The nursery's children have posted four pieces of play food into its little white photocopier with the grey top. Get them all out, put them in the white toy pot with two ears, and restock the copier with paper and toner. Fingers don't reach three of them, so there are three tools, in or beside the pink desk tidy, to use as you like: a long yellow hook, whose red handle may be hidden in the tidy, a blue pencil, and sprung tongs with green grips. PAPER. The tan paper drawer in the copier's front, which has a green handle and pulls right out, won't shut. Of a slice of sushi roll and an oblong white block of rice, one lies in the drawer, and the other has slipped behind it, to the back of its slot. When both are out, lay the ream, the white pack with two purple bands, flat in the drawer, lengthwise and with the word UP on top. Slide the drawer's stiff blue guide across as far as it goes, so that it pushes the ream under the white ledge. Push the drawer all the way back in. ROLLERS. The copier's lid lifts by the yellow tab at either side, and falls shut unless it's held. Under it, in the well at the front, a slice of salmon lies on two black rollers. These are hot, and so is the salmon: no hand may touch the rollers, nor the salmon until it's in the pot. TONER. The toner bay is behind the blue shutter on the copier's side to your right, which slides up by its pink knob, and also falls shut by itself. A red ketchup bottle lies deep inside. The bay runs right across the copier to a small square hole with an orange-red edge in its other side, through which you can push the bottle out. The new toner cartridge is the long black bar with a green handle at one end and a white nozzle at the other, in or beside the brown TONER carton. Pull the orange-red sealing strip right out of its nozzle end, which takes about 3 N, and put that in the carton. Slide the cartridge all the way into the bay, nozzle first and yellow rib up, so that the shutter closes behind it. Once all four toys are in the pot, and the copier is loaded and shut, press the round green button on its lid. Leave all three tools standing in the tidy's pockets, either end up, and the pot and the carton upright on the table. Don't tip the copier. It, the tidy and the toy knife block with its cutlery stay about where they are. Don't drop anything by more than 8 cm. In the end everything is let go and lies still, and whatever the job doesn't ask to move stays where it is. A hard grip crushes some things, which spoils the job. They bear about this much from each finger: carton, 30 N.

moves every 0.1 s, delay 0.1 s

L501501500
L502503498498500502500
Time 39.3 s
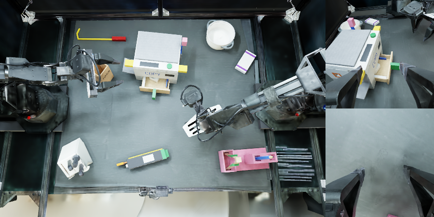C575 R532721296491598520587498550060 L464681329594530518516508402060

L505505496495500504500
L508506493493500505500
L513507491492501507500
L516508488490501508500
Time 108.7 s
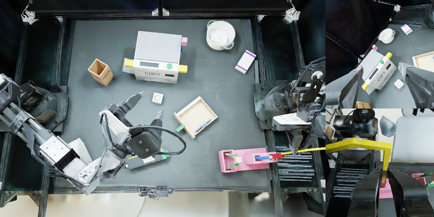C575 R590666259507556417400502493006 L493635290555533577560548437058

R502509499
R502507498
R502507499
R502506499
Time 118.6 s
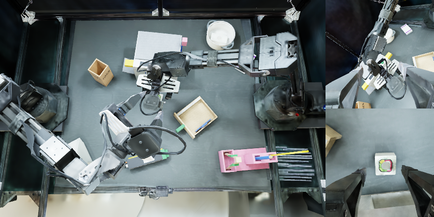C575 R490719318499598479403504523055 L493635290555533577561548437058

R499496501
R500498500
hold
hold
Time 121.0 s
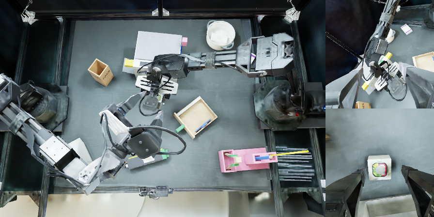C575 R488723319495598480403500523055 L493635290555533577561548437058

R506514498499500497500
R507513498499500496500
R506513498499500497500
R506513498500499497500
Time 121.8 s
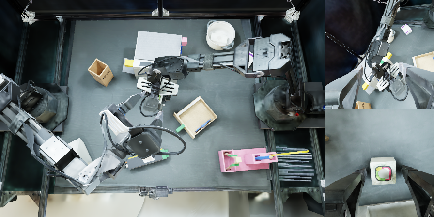C575 R489727319497598480403502523055 L493635290555533577561548437058

hold
hold
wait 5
R500500500500500500460
R500500500500500500460
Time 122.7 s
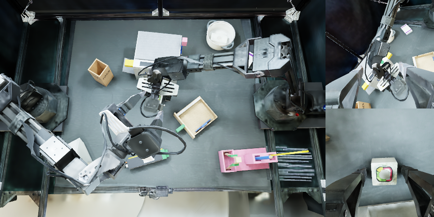C575 R489727318498598480403502523049 L493635290555533577561548437058

R500500500500500500460
R500500500500500500464
R500500500500500500464
R500500500500500500464
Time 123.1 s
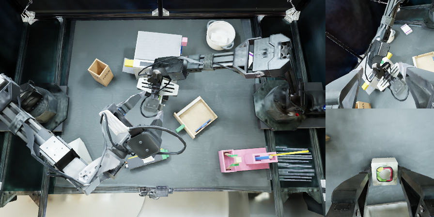C575 R489727318498598480403502523036 L493635290555533577561548437058

R500492500
R500485500
R499478501
R496471501
R493465502500501503490
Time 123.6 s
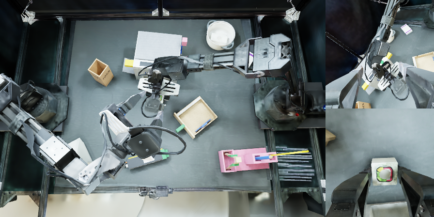C575 R491726318501598480403505522036 L493635290555533577561548437058

R493465501500502503490
R493472502500502503490
R493479502501501504490
R493485503501501504490
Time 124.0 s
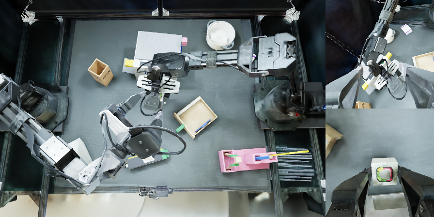C575 R491720318501598479403506522036 L493635290555533577561548437058

R493486502501501504490
R494487502500501503490
R494486502500501503490
R495490502
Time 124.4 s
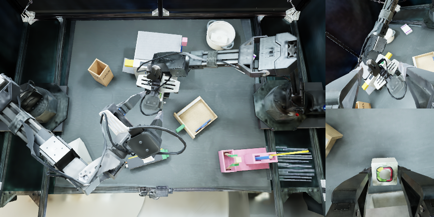C575 R490718318500598480402504522036 L493635290555533577561548437058

R497494501
R499497501
R499498501
hold
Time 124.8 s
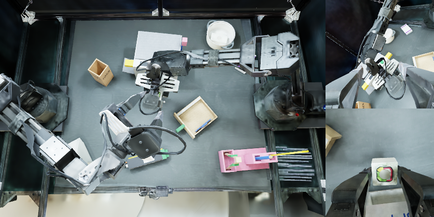C575 R489716318498598480403503522036 L493635290555533577561548437058

hold
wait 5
R504481508501509499490
R507461516501517498490
R511447522502521498490
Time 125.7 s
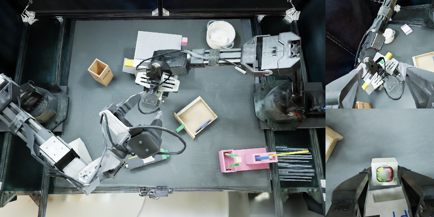C575 R490713319498598480404504529036 L493635290555533577561548437058

R513444526503522498490
R516447524503522498490
R519450522503521497490
R520455521502522498490
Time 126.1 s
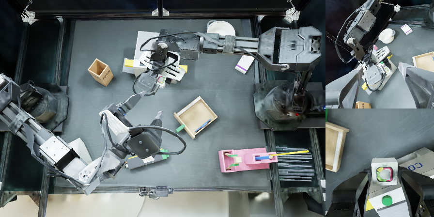C575 R494694327496598483416506554036 L493635290555533577561548437058

R520460521502522498490
R520468523503522498490
R519471523503522498490
R517479524503522498490
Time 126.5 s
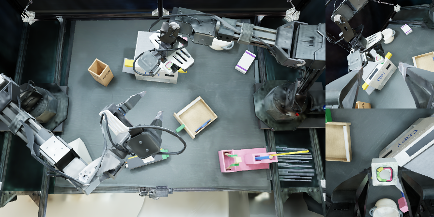C575 R501680334494599487435506576036 L493635290555533577561548437058

R517483525502522498490
R516489527502522498490
R516493527502523498490
R516496526502523498490
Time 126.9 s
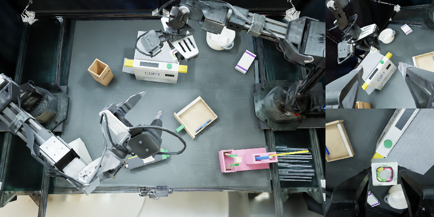C575 R507674343494599491459506591036 L493635290555533577561548437058

R516499525502522498490
R517502525502522498490
R519503525502522498490
R519503524502522498490
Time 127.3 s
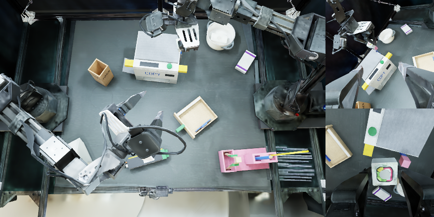C575 R512672351493600495487504599036 L493635290555533577561548437058

R520503524502523498490
R520504523502523498490
R520504522502522498490
R520504522502522498490
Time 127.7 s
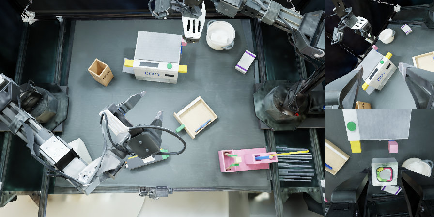C575 R518671359492600499516502599036 L493635290555533577561548437058

R521504522501522498490
R522505522501523498490
R522504521502523499490
R522505520502522498490
